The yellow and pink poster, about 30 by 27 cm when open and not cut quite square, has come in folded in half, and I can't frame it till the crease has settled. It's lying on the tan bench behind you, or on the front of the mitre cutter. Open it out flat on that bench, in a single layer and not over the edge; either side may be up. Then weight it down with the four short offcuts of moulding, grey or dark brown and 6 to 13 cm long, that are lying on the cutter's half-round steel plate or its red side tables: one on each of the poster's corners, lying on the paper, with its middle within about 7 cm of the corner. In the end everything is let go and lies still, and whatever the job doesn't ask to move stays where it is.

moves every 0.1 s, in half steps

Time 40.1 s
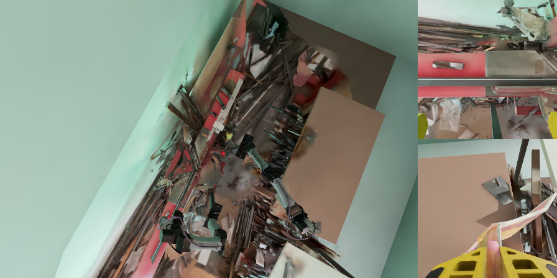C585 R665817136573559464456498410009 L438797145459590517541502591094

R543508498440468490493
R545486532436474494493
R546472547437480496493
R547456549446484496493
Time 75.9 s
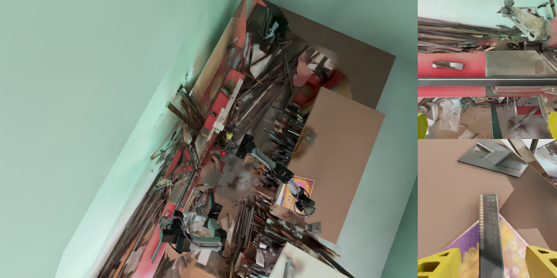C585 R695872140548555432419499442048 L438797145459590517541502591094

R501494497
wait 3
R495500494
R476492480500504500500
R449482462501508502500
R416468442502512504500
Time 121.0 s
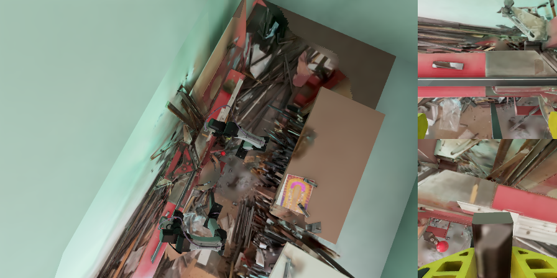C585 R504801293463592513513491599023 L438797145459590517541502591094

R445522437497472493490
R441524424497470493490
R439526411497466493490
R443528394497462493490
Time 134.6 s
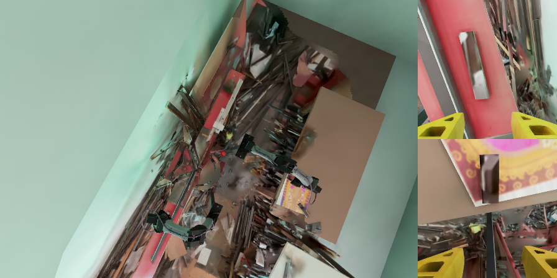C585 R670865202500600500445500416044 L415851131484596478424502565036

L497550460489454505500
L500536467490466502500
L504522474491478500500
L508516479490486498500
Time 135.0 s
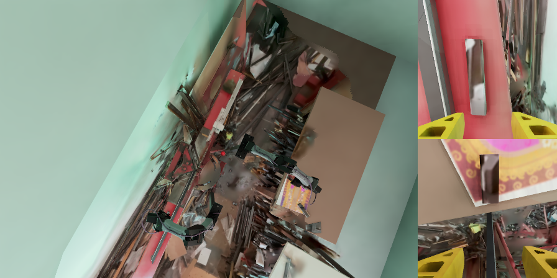C585 R670865202500600500445500416044 L414855129484595475415500553036

L511512480491490495500
L513514481491494495500
L513514481492494493500
L513514481492496493500
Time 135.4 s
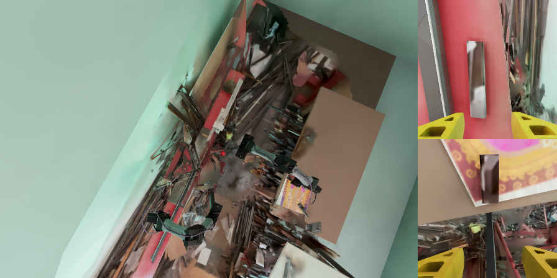C585 R670865202500600500445500416044 L414856128484595474414500551036

L512510483492496493500
L510506489495498494500
L508504494
L507502497
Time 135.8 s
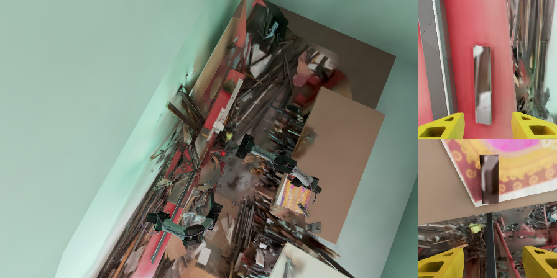C585 R670865202500600500445500416044 L415857127486595471413502550036

L504502498
hold
hold
hold
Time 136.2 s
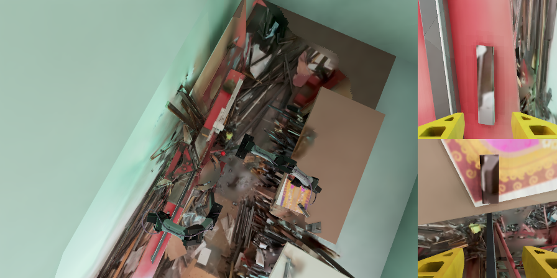C585 R670865202500600500445500416044 L415857127487595471413504550036

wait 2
L497522493
L493538485
L492544484
L489542490
L483534497501504506500
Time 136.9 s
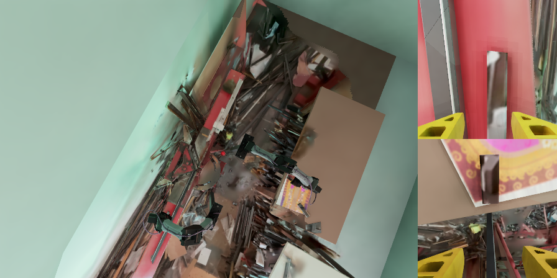C585 R670865202500600500446500416044 L416864124490595470413506549036

L485530500502504508500
L485526500501502506500
L487522500503502505500
L485518500503502505500
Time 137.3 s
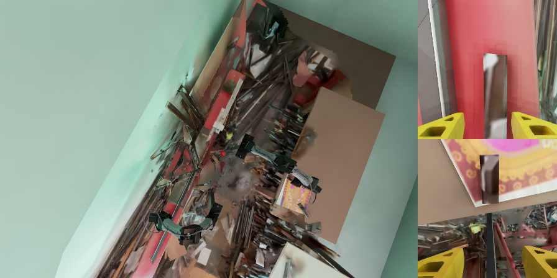C585 R670865202500600500446500416044 L416868123489595470413505549036

L489512501
L490512502
L491514504
L493518503
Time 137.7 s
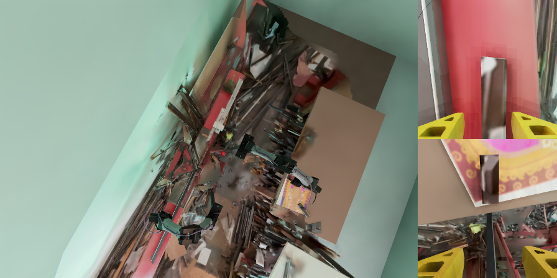C585 R670865202500600500446500416044 L415870123488595470413505549036

L495514503
L493508503
L493502503
L494502505
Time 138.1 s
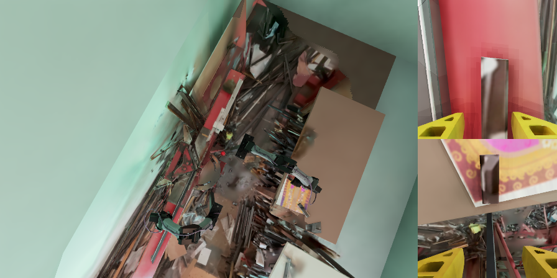C585 R670865202500600500446500416044 L415871123488595470413505549036

L494502505
L495502504
L495502504
L497502503
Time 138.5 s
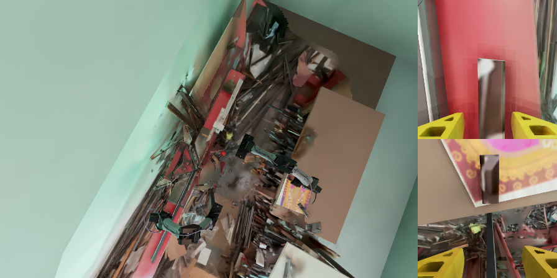C585 R670865202500600500446500416044 L415871123487595470413504549036

L499500503
L500502504
hold
hold
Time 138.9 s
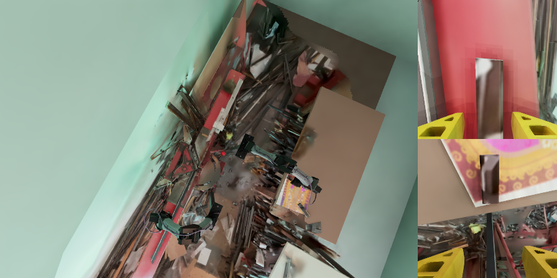C585 R670865202500600500446500416044 L414871123487595471413503550036

hold
hold
L500500500500500500464
L500500500500500500464
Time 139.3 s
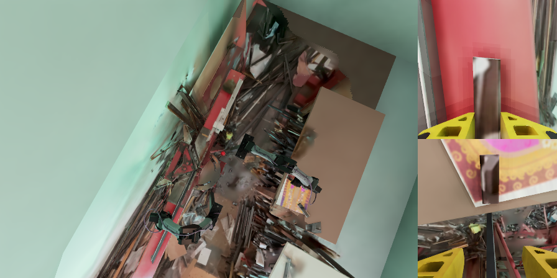C585 R670865202500600500446500416044 L414871123487595471413503550019

L500500500500500500482
L500500500500500500482
L500500500500500500482
L500482500
L501464502
L500418509498506501490
L498370519499512503490
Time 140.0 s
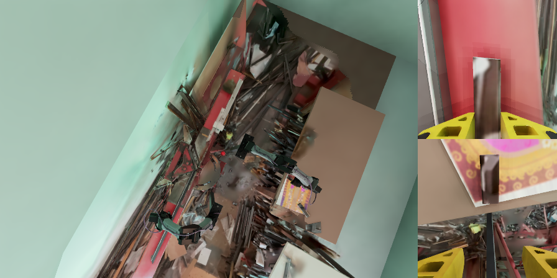C585 R670865202500600500446500416044 L415869123489595471414506550019

L494334536501518506490
L498320549501522506490
L513334567501524502490
L525352574498524496490
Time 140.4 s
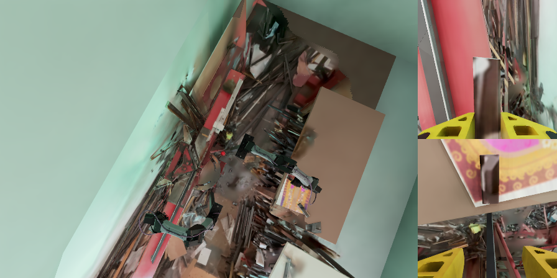C585 R670865202500600500446500416044 L411844131481594473419500558019

L533364582499522494490
L535366585497522495490
L532406556497512495490
L531456525496504491490
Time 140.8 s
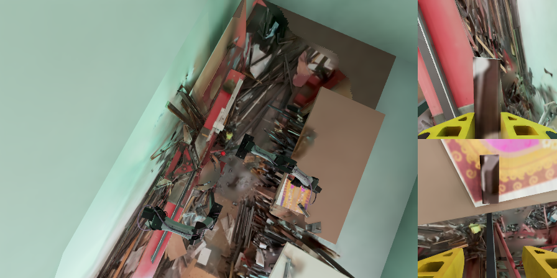C585 R670865202500600500446500416044 L412825144476594476427498568019

L528496498496498486490
L518502492496496491490
L508494494
L503488497
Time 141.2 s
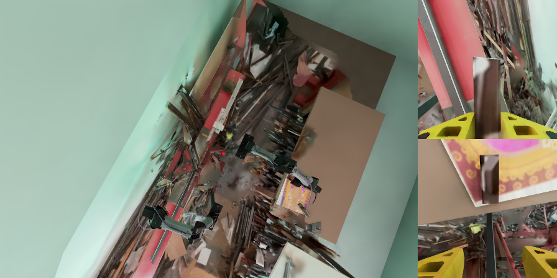C585 R670865202500600500446500416044 L415827144481595475427504568019

L501488497
L499488498
L497488499
L499490498
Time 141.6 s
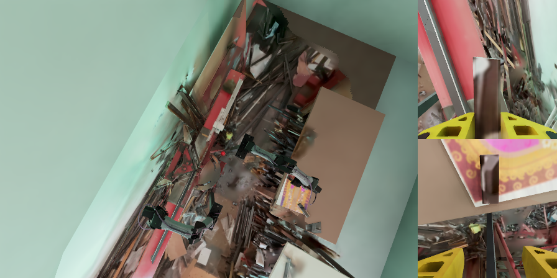C585 R670865202500600500446500416044 L415826144481595475426504568019

L499494498
L499496498
L499496498
L499496498
L499496498
L499496498
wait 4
L503496505501504502490
L510494522500510500490
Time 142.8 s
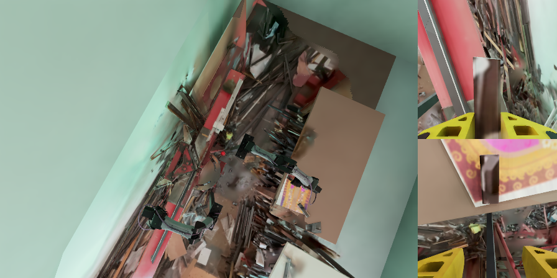C585 R670865202500600500446500416044 L415825144481595474426503567019

L523494549502522499490
L539494576501536497490
L559494605500550496490
L578496623501562493490
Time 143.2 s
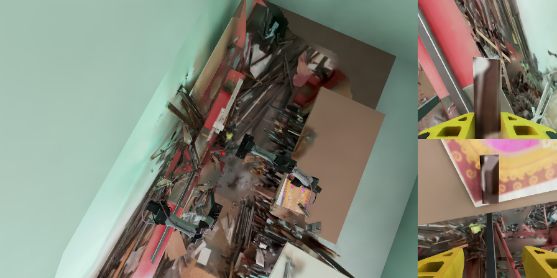C585 R670865202500600500446500416044 L420822155475594478439502579019

L598498631500572491490
L616500634499580489490
L637500635501586488490
L655500627501592488490
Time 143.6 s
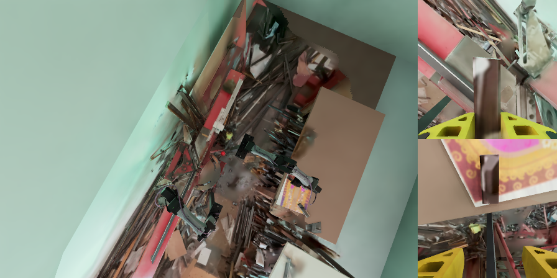C585 R670865202500600500446500416044 L438819177469594489477503597019

L671500613499596487490
L681502597499600487490
L688504579497602488490
L692508555495602489490
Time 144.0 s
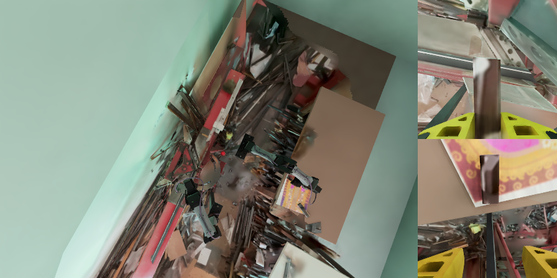C585 R670865202500600500446500416044 L466817192469595506530503595019

L692510535495600489490
L685510514495598489490
L673512498494594492490
L660514484494590492490
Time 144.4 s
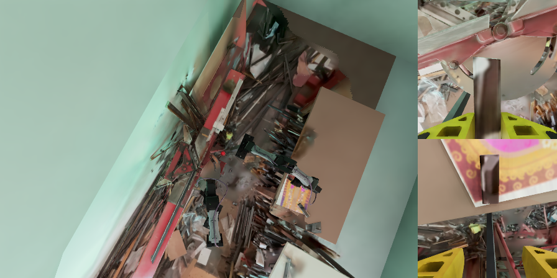C585 R670865202500600500446500416044 L494816195477595520573503568019

L644516474492584493490
L626518467492576493490
L607518464493566494490
L587518464493556494490
